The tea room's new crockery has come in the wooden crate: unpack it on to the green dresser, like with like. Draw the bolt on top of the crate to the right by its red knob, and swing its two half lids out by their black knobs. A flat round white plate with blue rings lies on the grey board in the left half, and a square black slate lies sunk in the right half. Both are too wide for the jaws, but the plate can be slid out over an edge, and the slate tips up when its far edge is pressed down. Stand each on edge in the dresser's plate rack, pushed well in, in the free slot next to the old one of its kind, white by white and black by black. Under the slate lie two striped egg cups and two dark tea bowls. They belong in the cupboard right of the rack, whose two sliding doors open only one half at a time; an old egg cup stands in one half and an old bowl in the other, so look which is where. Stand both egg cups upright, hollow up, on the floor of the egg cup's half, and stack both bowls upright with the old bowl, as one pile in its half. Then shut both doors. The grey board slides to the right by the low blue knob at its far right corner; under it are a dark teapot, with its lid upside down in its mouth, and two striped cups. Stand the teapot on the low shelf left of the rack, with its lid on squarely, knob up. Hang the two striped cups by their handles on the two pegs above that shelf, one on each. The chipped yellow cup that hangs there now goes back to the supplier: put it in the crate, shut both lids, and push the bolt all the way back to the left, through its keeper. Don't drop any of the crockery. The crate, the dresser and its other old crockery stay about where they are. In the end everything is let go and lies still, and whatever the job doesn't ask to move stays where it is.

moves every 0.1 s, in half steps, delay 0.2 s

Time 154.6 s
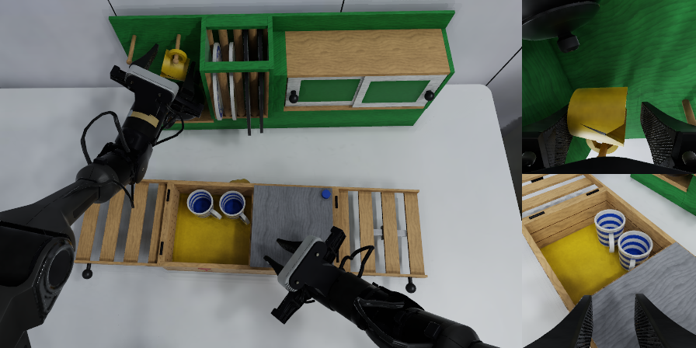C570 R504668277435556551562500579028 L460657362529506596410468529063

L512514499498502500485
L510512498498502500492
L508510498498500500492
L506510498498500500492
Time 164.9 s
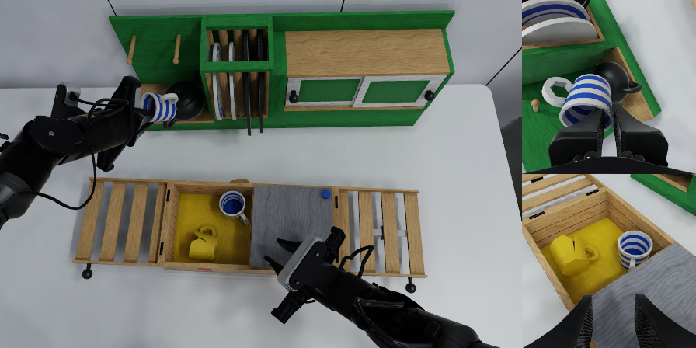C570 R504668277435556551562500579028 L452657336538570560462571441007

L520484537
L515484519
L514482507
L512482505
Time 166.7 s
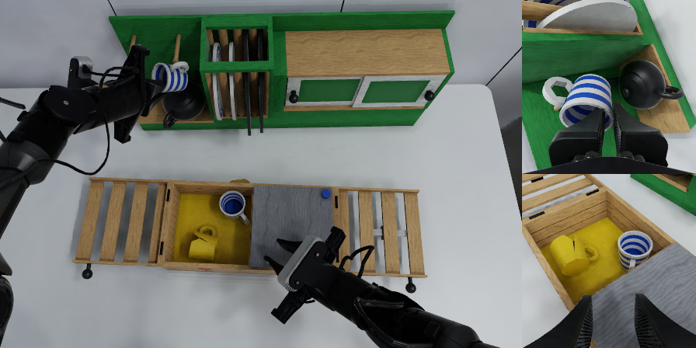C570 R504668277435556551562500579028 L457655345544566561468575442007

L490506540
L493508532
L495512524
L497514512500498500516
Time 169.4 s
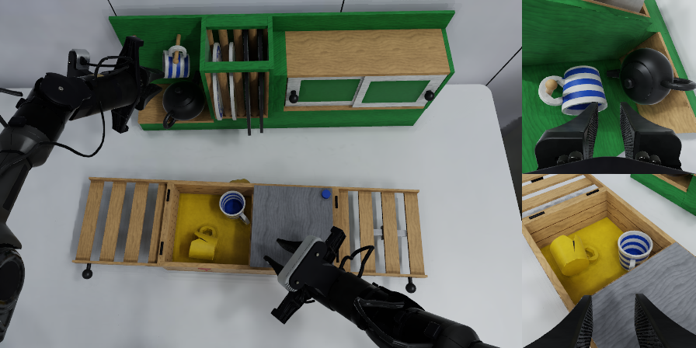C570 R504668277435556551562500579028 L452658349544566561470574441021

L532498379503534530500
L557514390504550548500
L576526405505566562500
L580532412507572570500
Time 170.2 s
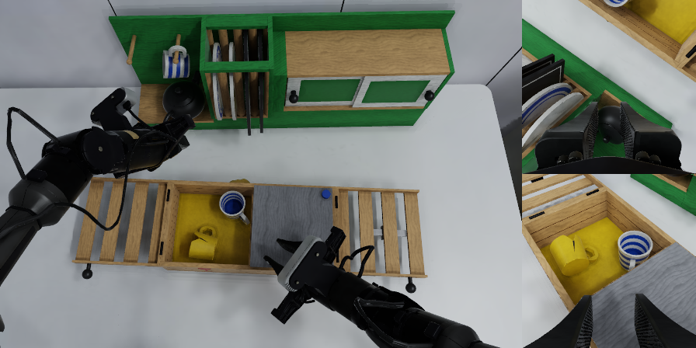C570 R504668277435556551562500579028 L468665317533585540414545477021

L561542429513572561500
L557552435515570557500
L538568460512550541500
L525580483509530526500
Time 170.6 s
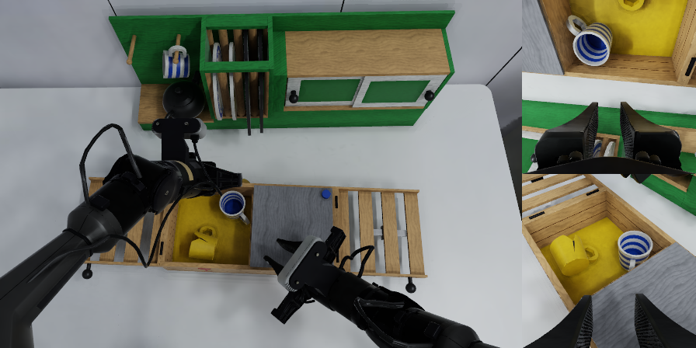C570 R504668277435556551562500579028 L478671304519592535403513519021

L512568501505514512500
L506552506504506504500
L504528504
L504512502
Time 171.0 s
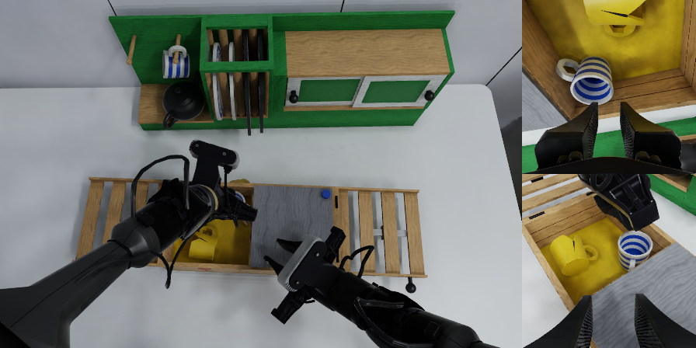C570 R504668277435556551562500579028 L481683302513593535405501532021

hold
hold
hold
hold
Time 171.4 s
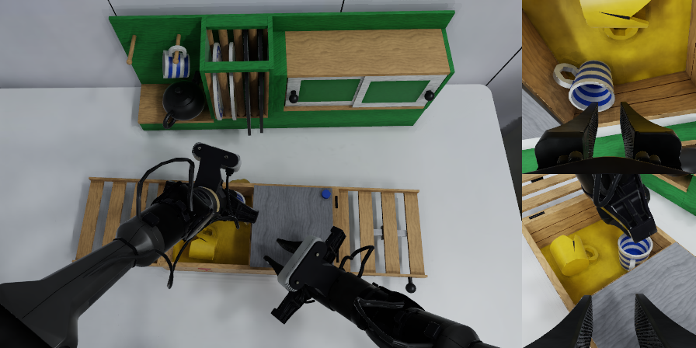C570 R504668277435556551562500579028 L481685302514592536405502532021

L502516500
L502530502
L504540502
L504542502
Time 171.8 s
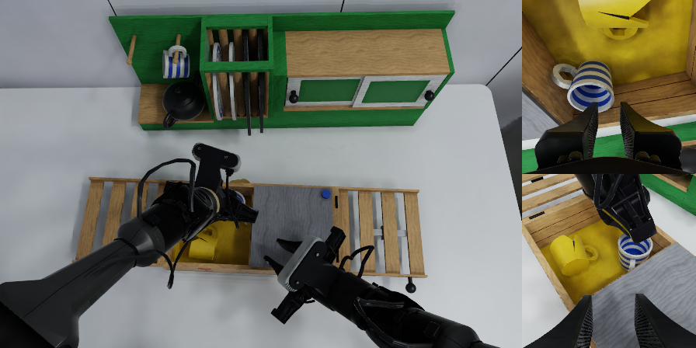C570 R504668277435556551562500579028 L481687303514592536405501532021

L502526502
L502512500
L502502500500500500494
L502500500500500500494
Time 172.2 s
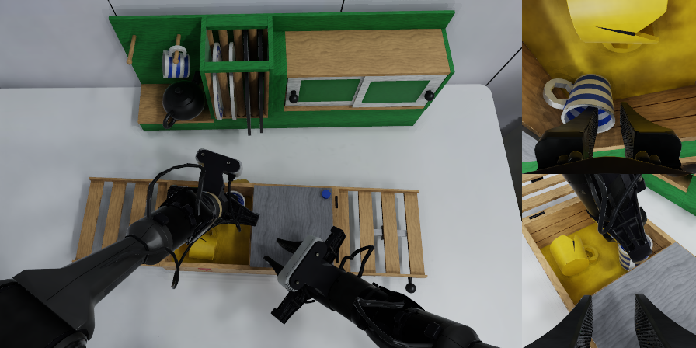C570 R504668277435556551562500579028 L481692303514592536405501532021

hold
hold
hold
hold
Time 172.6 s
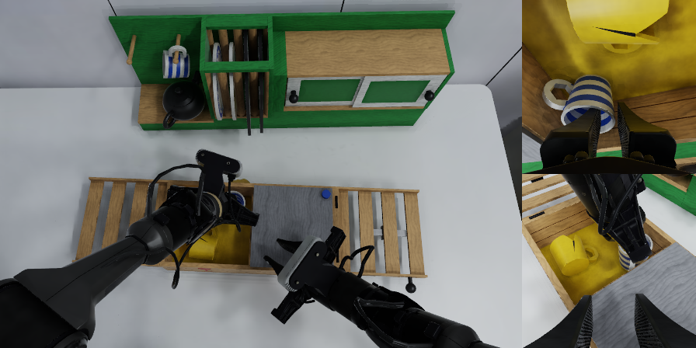C570 R504668277435556551562500579028 L481692303514592536405501532016

L502498500500500500484
L500498500500500500484
L500500500500500500493
L500498500500500500493
L500498500500500500493
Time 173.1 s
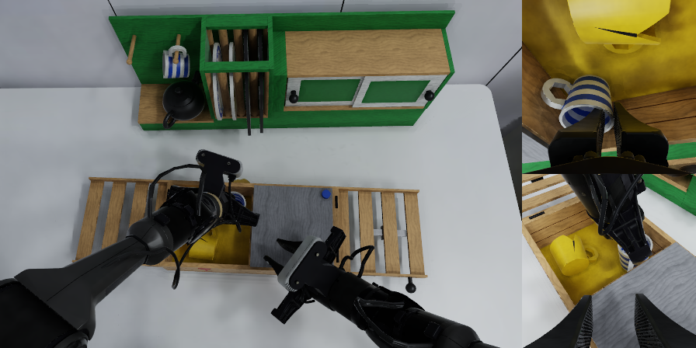C570 R504668277435556551562500579028 L481692303514592536405501532008

L498488500
L496476498
L490446494
L486416489
L480388491500498498493
L474374493498494496493
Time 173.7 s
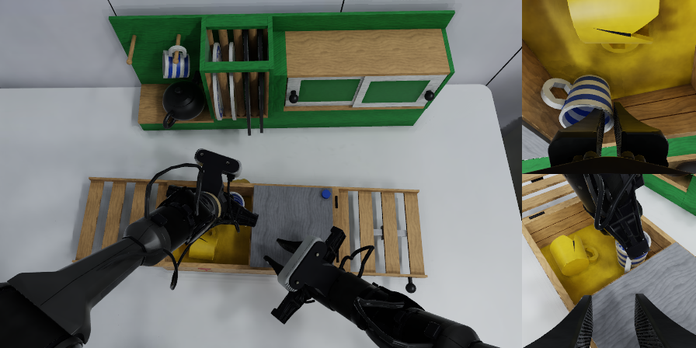C570 R504668277435556551562500579028 L480687302513593536405500533008

L447388520489474479493
L422406544480452463493
L403432566472440447493
L401448572471436439493
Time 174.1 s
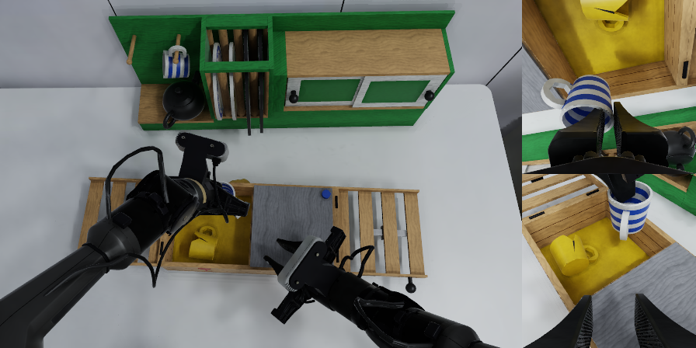C570 R504668277435556551562500579028 L473670304516593533403509521008

L404454576477440431493
L406462578479444425493
L406462580488448419493
L404460582494452416493
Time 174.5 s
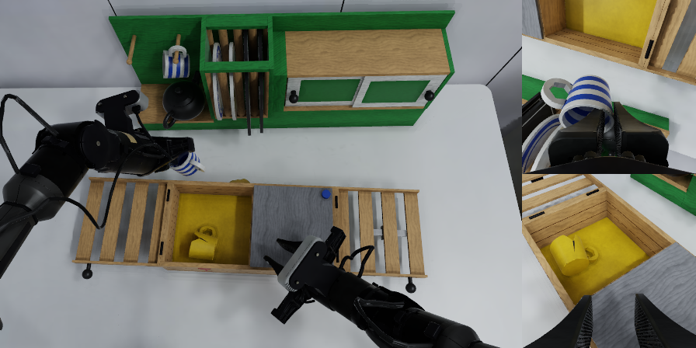C570 R504668277435556551562500579028 L457663316537588529412543481008

L410458588504458418493
L416456594510462422493
L444466596513476445493
L466476595512486464493
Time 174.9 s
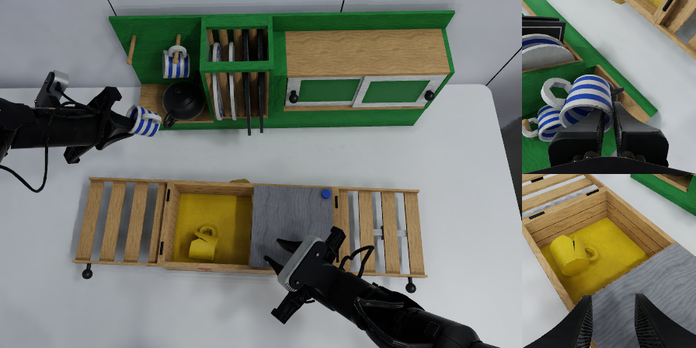C570 R504668277435556551562500579028 L440660331561567542448574458008

L489484574509496482493
L498488554504500490493
L501486528502500492493
L501486512
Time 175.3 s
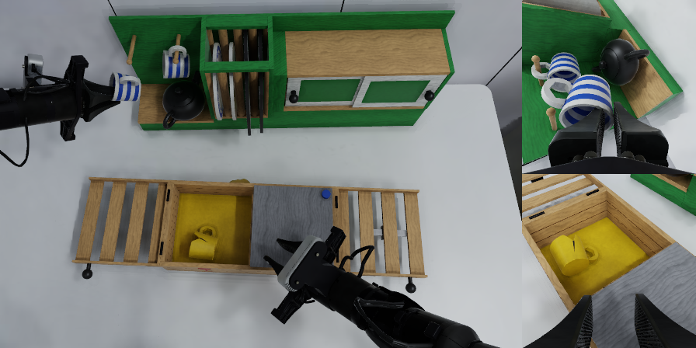C570 R504668277435556551562500579028 L435659345566557549461582458008

L504486502
L504486500
L504486500
L504486500
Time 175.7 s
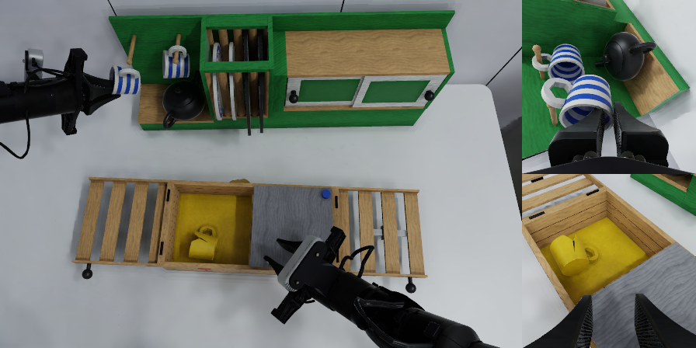C570 R504668277435556551562500579028 L435659346567556549462582457008

L502488500
L502490502
L500492502
L498496500
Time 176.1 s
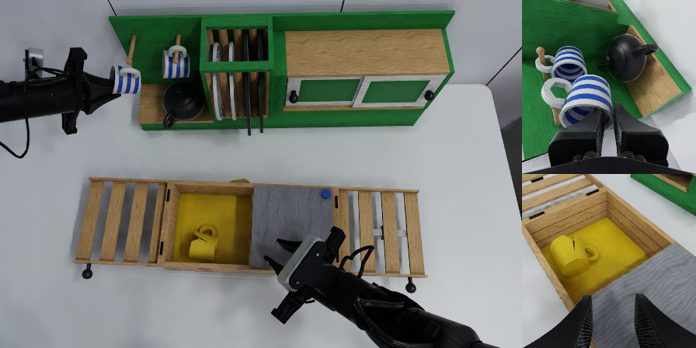C570 R504668277435556551562500579028 L436658346568555548463583458008

L498498500
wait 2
L500502508496502500493
L499502518492504498493
L497504526490502498493
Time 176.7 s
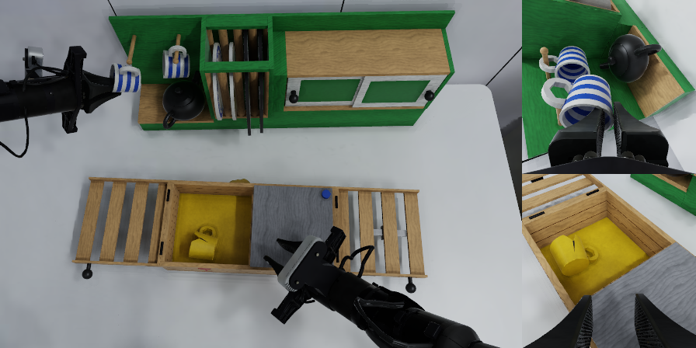C570 R504668277435556551562500579028 L436657347568554549463583459008

L497510530492500498493
L496508534
L498508534
L501516524
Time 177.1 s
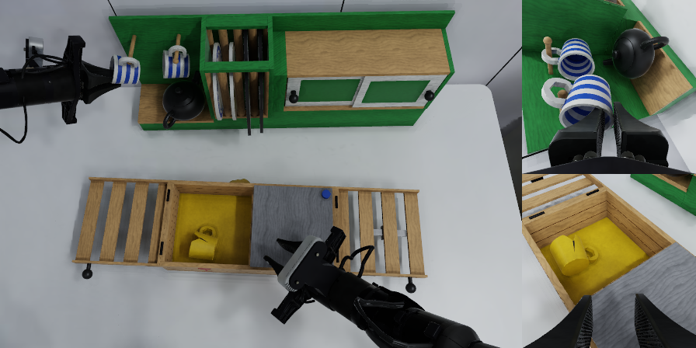C570 R504668277435556551562500579028 L435657352570554547464583458008

L503520516
L504518508496500502515
L504514502496500502515
L504512500496500502511
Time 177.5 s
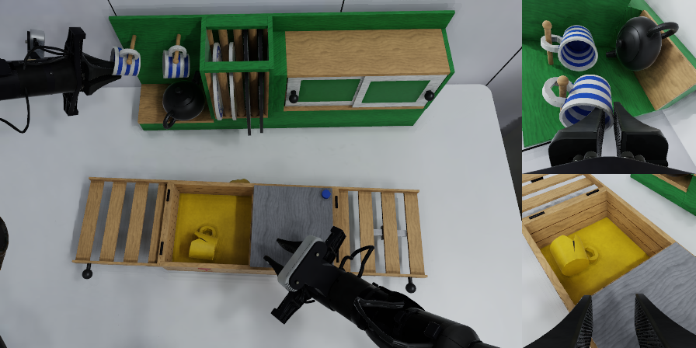C570 R504668277435556551562500579028 L435659355570554547465583457010

L504512500
L504510500
L504512498
L502510498
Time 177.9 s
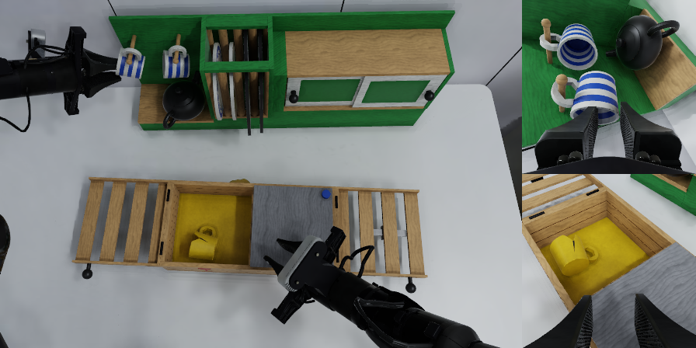C570 R504668277435556551562500579028 L435658356570554547465583457021

L502508498
L500506500
hold
hold
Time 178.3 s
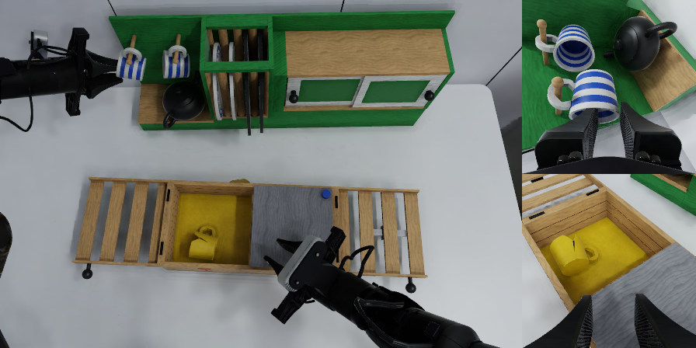C570 R504668277435556551562500579028 L435660355570555546464582456021

hold
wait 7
R508500508492506498500 L490494496
R515500519484512497500 L478488491
R529498533470524495500 L467482470
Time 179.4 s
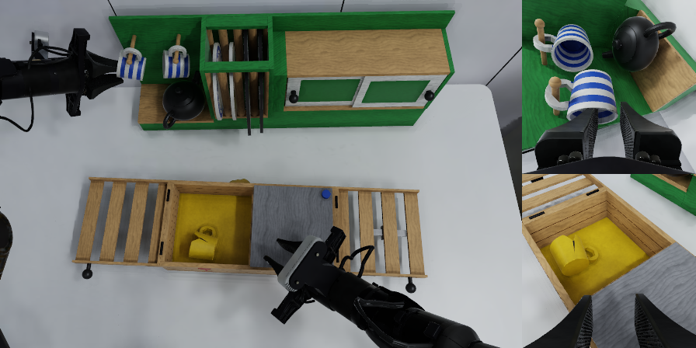C570 R504668277435557551562500579028 L435660355570555546464582456021

R536496546460534492500 L460478450
R549496556449546486500 L462486404498500508500
R559498563441554481500 L472494369497502514500
R567498565437562475500 L477512347492506536505
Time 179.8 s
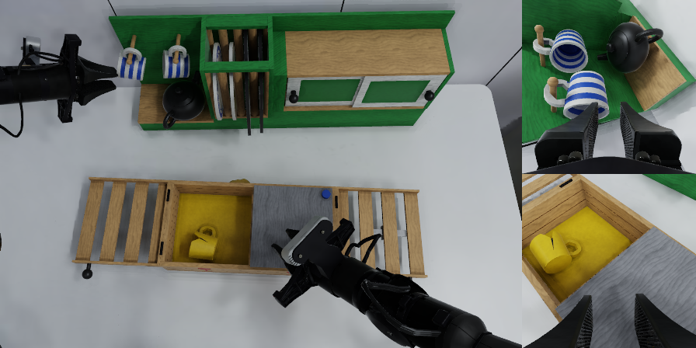C570 R509668284447569549574511566028 L431659347570557543463581454021

R571502563435566469500 L475528343492512554505
R575508560438568463500 L473540341491518568505
R576510556440570461500 L471548337491526574500
R566528551452562464500 L476550335493534574500
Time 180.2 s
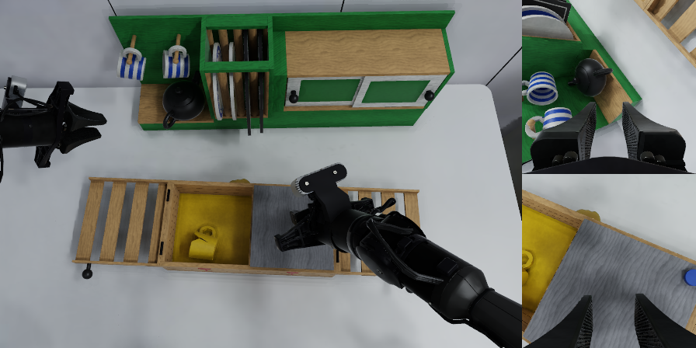C570 R519666296473589536594516531028 L429661321558574535443567452027

R558546549462554466500 L478550335495542572500
R540550534475534477500 L477548337497548570500
R525546521487520485500 L475546337499554568500
R514528509494508494500 L476540359501554558505
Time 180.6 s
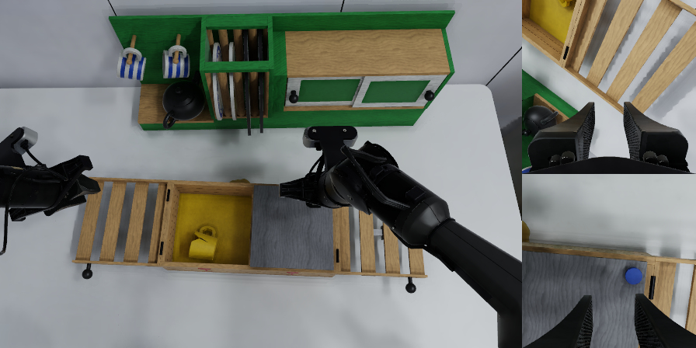C570 R527672304498598519600502499028 L426669292531593520414536465028

R508514504496504496500 L480534379504552550505
R508506506 L484526407506544538500
R506506506 L487520425507538530500
R506506502 L490512457505524518500
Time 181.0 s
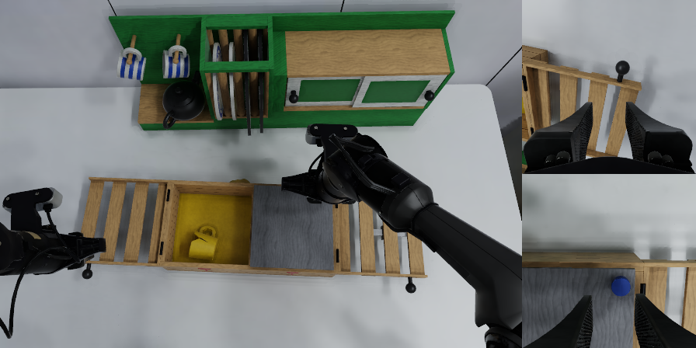C570 R528675305500599517600500497028 L423674270508599514401509492032

R506506502 L495506482504512510500
R506504502 L496502496504506504500
R506502500
hold
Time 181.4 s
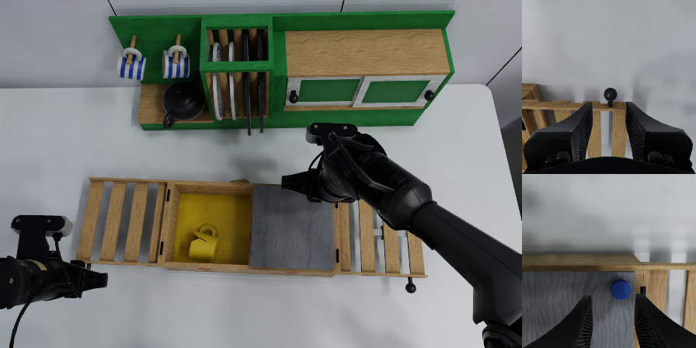C570 R528675305500599517600500496028 L422675265502599514400502502032

L498504498
hold
hold
hold
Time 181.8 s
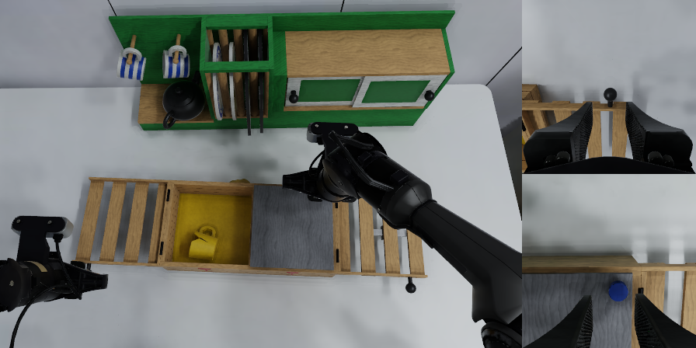C570 R529675305501599517600500496028 L422676265502599516400502502032

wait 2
R500508502
R502518504
R504532506
R504542506
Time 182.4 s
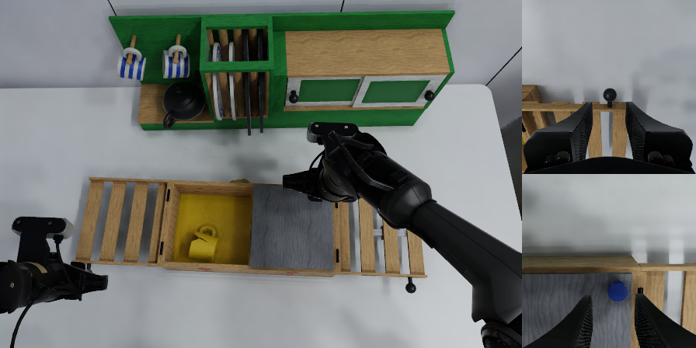C570 R529676305502599516600499496028 L422676265502599516400502503032

R504542504
R502534500
R500522500
R500512498
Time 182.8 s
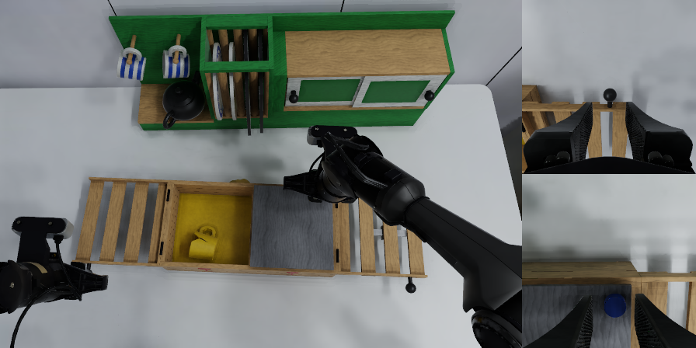C570 R530681307502599516600499496028 L422676265502599516400502503032

R482508499
R468506499
R436504499
R408500500
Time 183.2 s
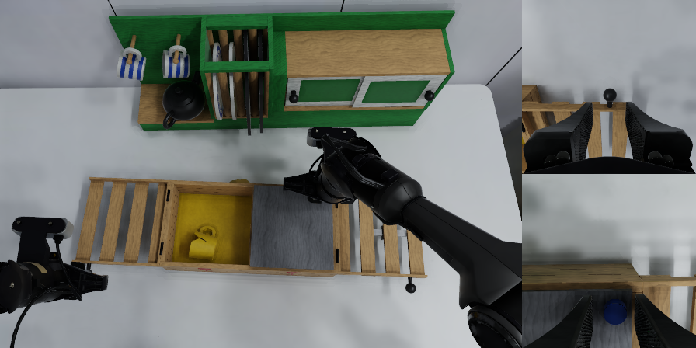C570 R529682307502599516600499495028 L422676265502599516400502503032

R388498499
R380498499
R378498500
R378498498
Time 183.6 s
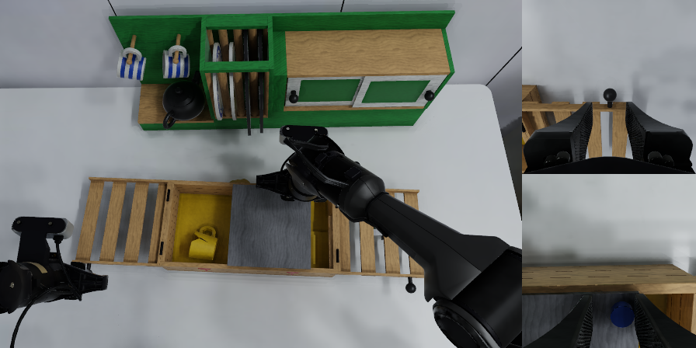C570 R514682308503599516600498495028 L422676265502599516400502503032

R390496499502498504500
R400496499
R424496499
R440498497
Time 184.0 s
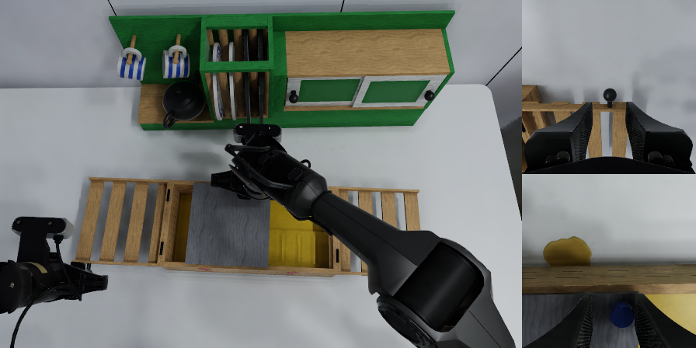C570 R496682308502599516600498495028 L422676265502599516400502503032

R462498494
R476498495
R484498495
R486498495
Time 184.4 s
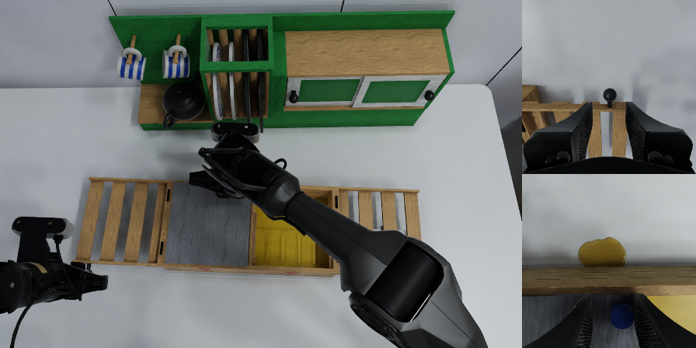C570 R490682309503599516600498495028 L422676265502599516400502503032

R492486492
R496474490
R523462477498496500500
R548450464496494498500
R585464442490490494500
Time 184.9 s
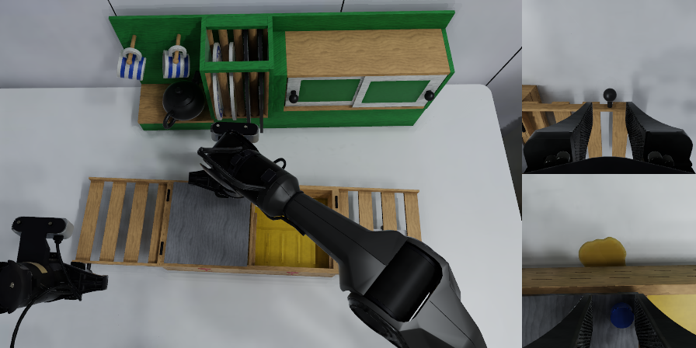C570 R491681308503599516600498495028 L422676265502599516400502503032

R613482427486486489500
R632498418484484489500
R640504416486484493500
R638502414490486498500
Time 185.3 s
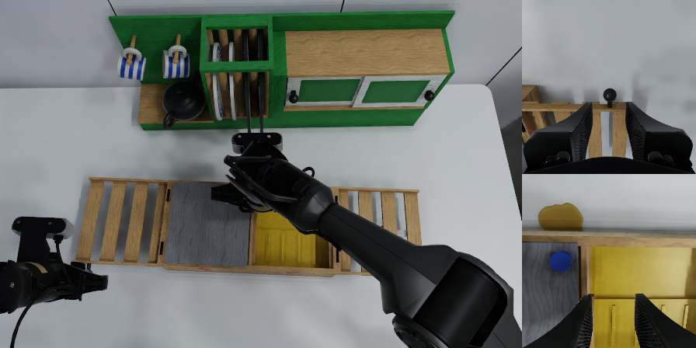C570 R507676297508599510600492501028 L422676265502599516400502503032

R636502414492488500500
R634502414496492504505
R634502414498494506505
R632502414502500508500
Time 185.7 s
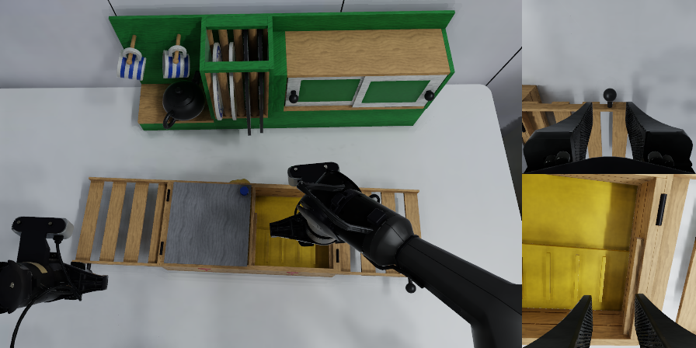C570 R531676283510599505599489507030 L422676265502599516400502503033

R630502416508506510500
R611502429512510511500
R591502440514512511500
R572502453516512511500
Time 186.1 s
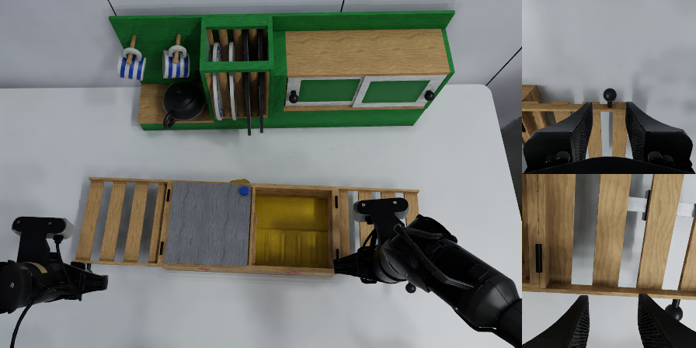C570 R554675269507600507600493504033 L422676265502599516400502503033

R564502459518514509500
R537504474512508507500
R517504485506504504500
R502502494
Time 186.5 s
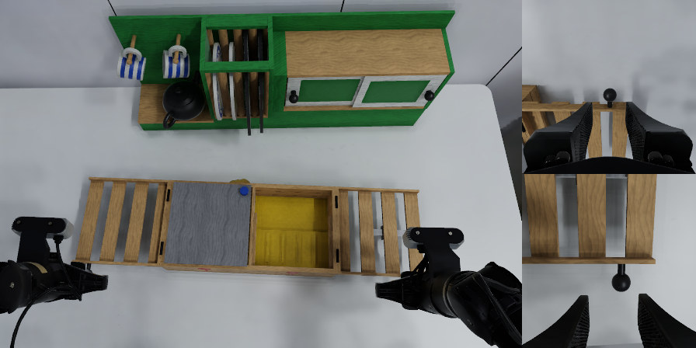C570 R565675262503599515600497495033 L422676265502599516400502503033

R498502496
R498504496
R498504496
R500504496
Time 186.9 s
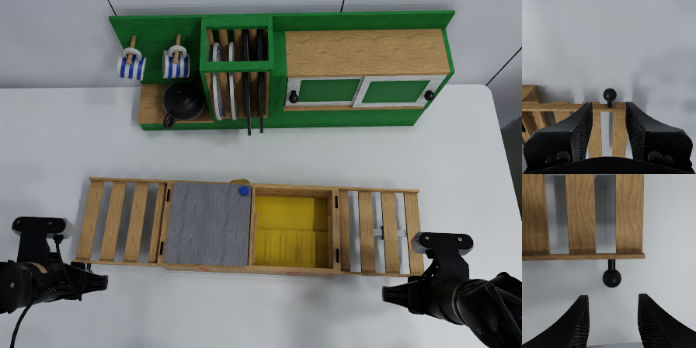C570 R565675262503599516600498495033 L422676265502599516400502503033

hold
hold
hold
hold
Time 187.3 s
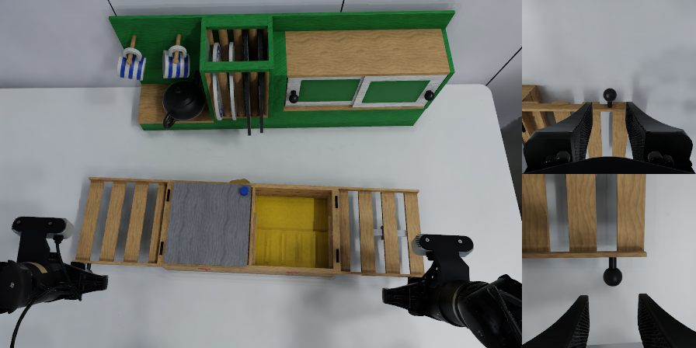C570 R565675262502599516600499495033 L422676265502599516400502503033

L500514502
L500528506
L500552510
L501572514
L501568512
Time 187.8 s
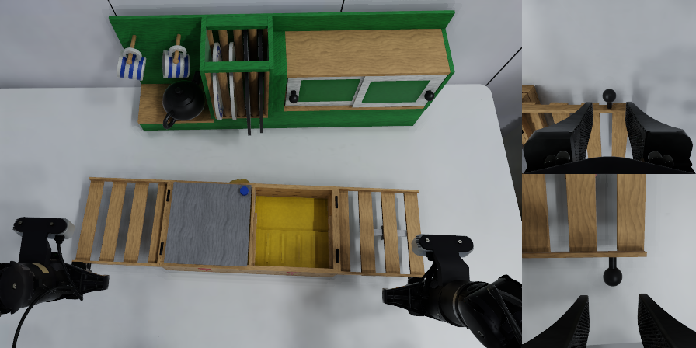C570 R565675262502599516600499495033 L422679265502599517400501503033

L504556510
L504532506500498500493
L506518502500498500493
L506508500
